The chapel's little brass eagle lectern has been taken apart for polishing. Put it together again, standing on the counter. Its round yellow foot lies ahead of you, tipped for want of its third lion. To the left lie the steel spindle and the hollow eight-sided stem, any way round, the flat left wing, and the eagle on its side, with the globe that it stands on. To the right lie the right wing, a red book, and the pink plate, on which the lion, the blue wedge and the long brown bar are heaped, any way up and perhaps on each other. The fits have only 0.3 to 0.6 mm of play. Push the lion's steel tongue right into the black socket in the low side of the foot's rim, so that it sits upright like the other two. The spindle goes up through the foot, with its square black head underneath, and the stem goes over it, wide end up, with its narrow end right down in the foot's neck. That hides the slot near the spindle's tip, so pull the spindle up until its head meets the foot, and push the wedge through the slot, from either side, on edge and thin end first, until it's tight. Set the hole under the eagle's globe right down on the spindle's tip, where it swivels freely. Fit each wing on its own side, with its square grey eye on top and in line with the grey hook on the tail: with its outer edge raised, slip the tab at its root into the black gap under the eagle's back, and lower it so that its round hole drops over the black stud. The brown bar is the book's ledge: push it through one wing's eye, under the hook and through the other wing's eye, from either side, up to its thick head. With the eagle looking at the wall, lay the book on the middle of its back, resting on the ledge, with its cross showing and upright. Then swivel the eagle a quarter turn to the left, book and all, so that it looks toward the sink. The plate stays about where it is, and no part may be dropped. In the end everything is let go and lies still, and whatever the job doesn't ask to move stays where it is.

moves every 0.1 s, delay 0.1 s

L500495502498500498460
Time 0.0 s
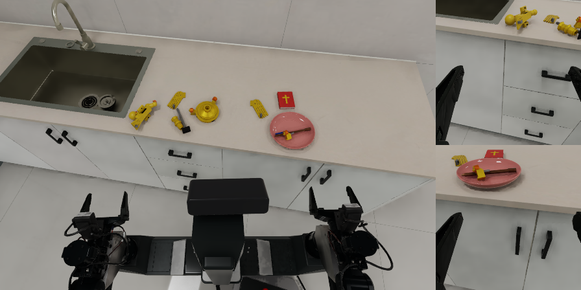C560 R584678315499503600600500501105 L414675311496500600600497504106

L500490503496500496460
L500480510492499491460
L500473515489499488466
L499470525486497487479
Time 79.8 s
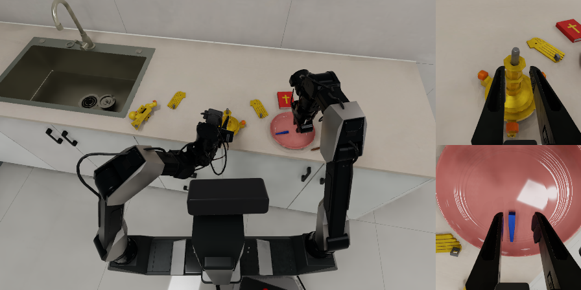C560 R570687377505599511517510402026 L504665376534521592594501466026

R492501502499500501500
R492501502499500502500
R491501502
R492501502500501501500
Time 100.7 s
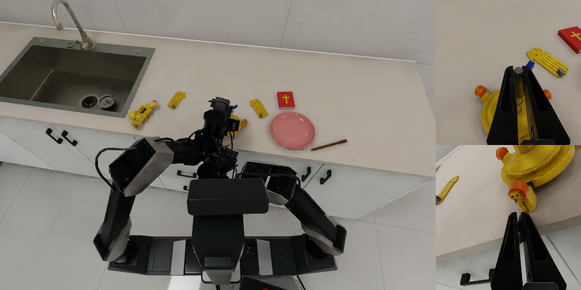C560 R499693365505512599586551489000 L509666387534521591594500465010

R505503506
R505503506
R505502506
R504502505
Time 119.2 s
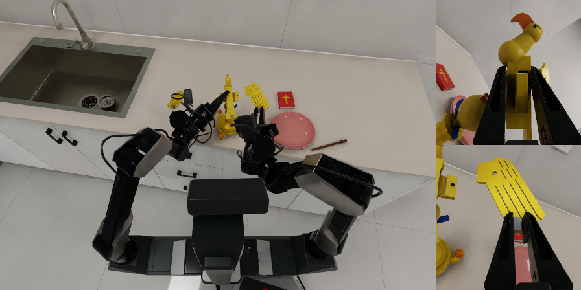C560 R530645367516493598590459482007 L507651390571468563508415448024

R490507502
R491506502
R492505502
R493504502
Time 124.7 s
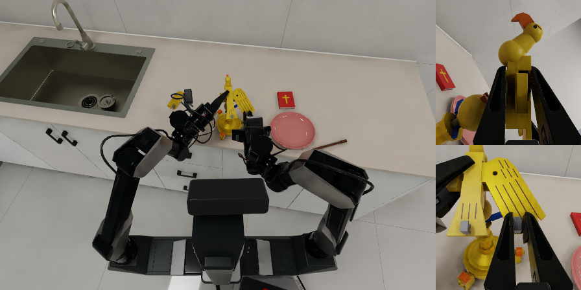C560 R522656372490497599600500510008 L507651390571468563508415448024

R500500500500500500508
hold
hold
hold
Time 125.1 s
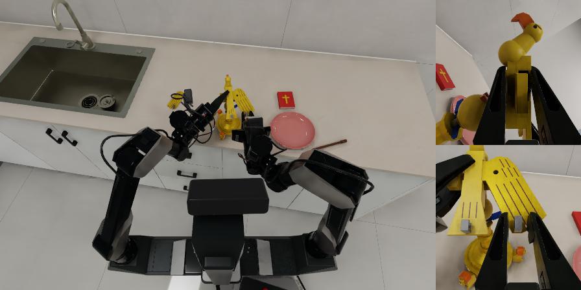C560 R522656372490498599600500510016 L507651390571468563508415448024

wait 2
R501498497
R501497494
R504495488499501501500
R506494484498502501500
R515494487494504504500
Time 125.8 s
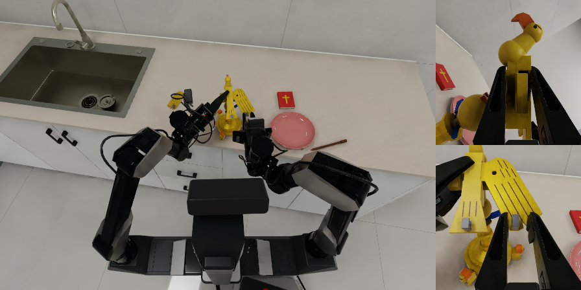C560 R524655369492499600600500508016 L507651390571468563508415448024

R523495491491506507500
R531494495490509509500
R535493498489511510500
R537494500488512510513
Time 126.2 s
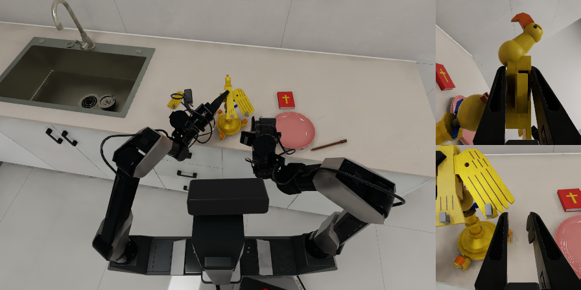C560 R534656366501515599599512497016 L507651390571468563508415448024

R537493500488512510513
R536494500488511510508 L500500500500504500490
R535496500488511510500 L501501500500508500490
R536502501487511510500 L501500501500510500490
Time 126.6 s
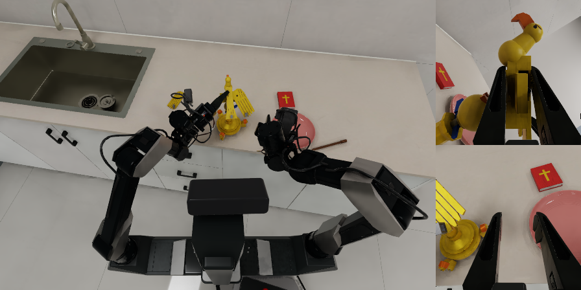C560 R547656367513534593595522478029 L507651389574468559505415448024

R536506501487511510500 L501500501500510500490
R537510500487511510500 L500500501500506500514
R536512500487511510500 L500501501500502500513
R537514500487512510500 L500500501500500500511
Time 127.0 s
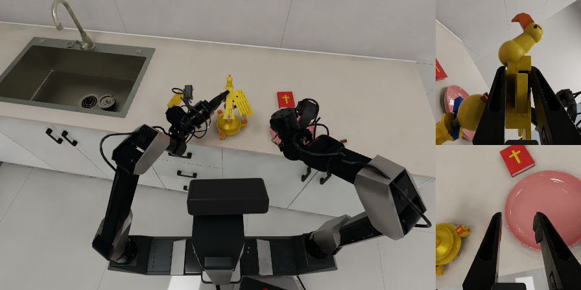C560 R561661367519554582587529461029 L508651390579468553501415448034

R537515501487512509500
R537516501487512509500 L498502499500502501500
R536517501487512510500 L495503497500504502500
R536517500486512510500 L488504494500508505500
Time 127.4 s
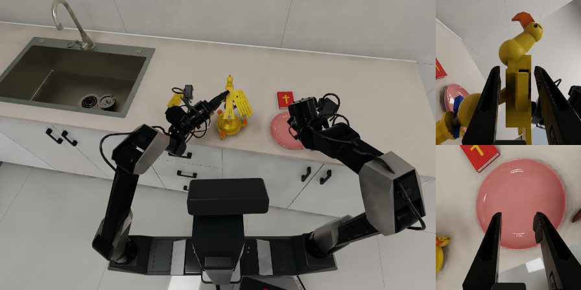C560 R574667367522570568576531443029 L507652389581469550500415448035

R537517500486512509500 L484505491500511507500
R537518501486512509500 L479501495500508509500
R537519501486512510500 L478500498500504511500
R536519501486512510500 L477495503500498514500
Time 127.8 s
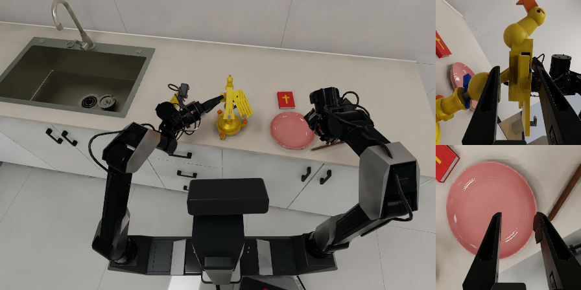C560 R587673367520584550563528427029 L501654386590481540505414449035

R537518501486512510500 L478490507500494515500
R536518501485512510500 L478485509500492515500
R537519501485512510500 L479484510501490515500
R536520501486511510500 L478485511501490516488
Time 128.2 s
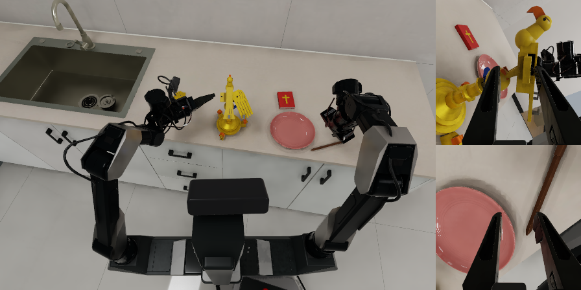C560 R600679367514595529547519414029 L493653389587502549529417452035

R536520501486511510500 L479486510501491516488
R535519501486511509500 L478485511501490516493
R534519501486510509500 L479485511501490516500
R525516502490508507500 L479486511501490515500
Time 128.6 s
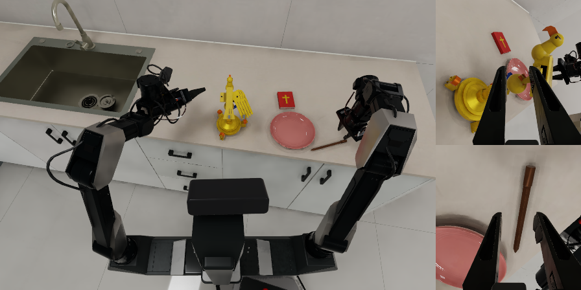C560 R613685366505599510533507406029 L484650393577523560554427458024

R518513502493506505500 L479488511501491515500
R509507501496503503500 L479500511500491516500
R504503501 L479509512500490516500
R501502501 L481521511500491516500
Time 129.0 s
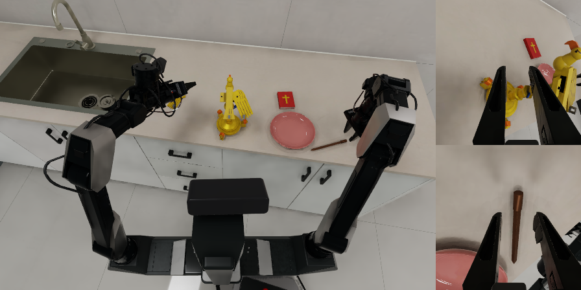C560 R617688367502600503528502404029 L476648397561538570574442467024

L482531510499492515500
L488525507499494510500
L487526506499494511500
L484528508500493513500
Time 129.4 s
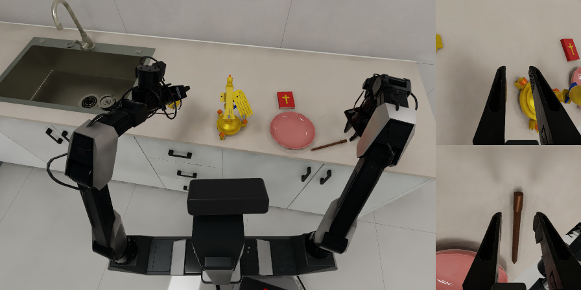C560 R617688367502600503528502404029 L469658401546548575586455475024

L488522506499495510500
L489527506498495511500
L484529508500493513500
L489524506500494510500
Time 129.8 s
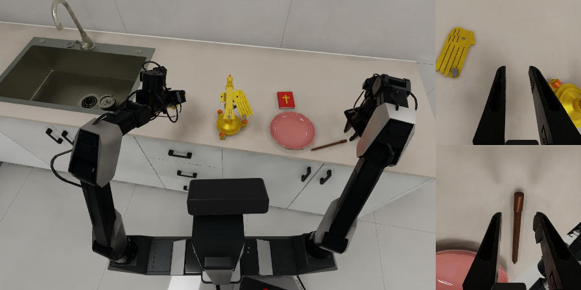C560 R617688367502600503528502404029 L463667403530555578594470484024

L489527506499494511500
L487525507500494512500
L490523505499495510500
L492521504499496508500
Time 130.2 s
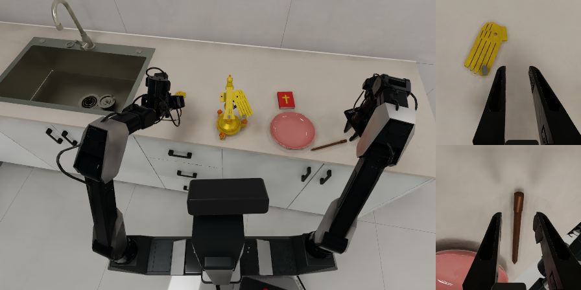C560 R617688367502600503528502404029 L457677406515559579598484494024

L494517504500497507500
L494515504500497507500
L496513503500498506500
L497510502500498504500
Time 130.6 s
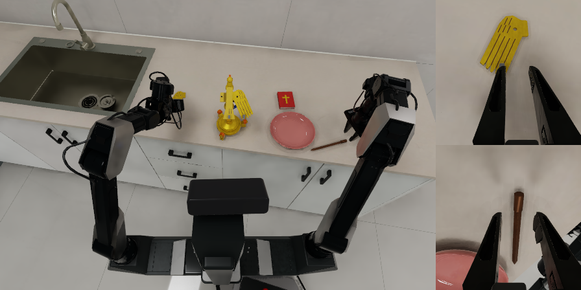C560 R617688367502600503528502404029 L454683407506561579600493498024

L498507501500499503500
L499506501500499503500
L498506502500499503500
L498507502500499503500
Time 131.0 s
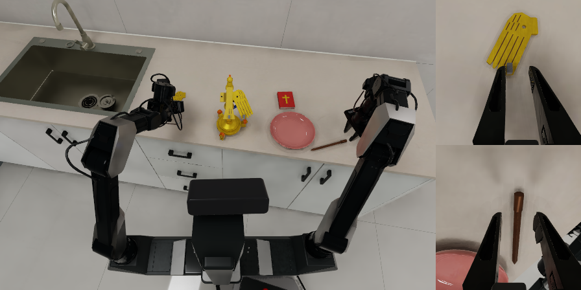C560 R617688367502600503528502404029 L453685408502561579600496501024

L498507502500498504500
L499505501
L502503500
L502500500
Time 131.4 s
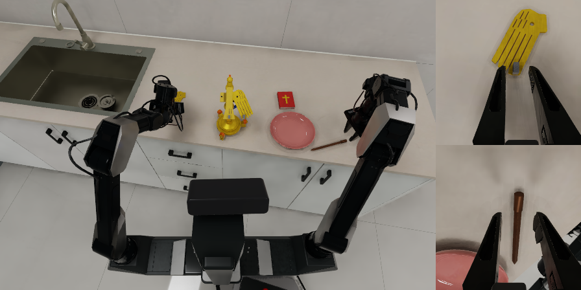C560 R617688367502600503528502404029 L452687408498562579600500503024

L502499500
L502499500
hold
hold
hold
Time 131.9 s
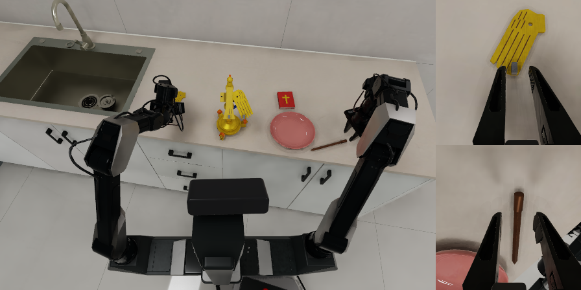C560 R617688367502600503528502404029 L452687408498561579600500502024

hold
R500503500501500500500 L500504501
R501507500502500501500 L500508503
R501512499502501501500 L500512504
R502512498 L499513504
R501510498502501500500 L499512504
